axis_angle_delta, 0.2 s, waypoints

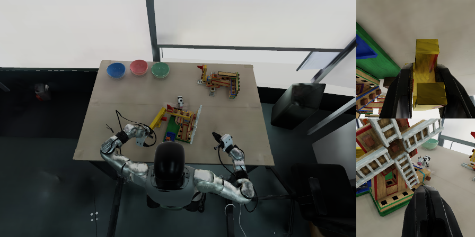R 265 -212 169, 76 64 -10, 65 -75 9, 0. L 309 151 67, 44 -22 -87, 42 91 -2, 20. Camera -180 -18 1139, 48 0 -88, 4 -100 2

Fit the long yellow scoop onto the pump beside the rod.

right position: 0.0 0.0 0.0; rotation: 0.06 -0.57 0.82 0.5
left position: 0.8 -0.9 0.3; rotation: -0.78 0.55 0.31 10.9; gripper: 0.0
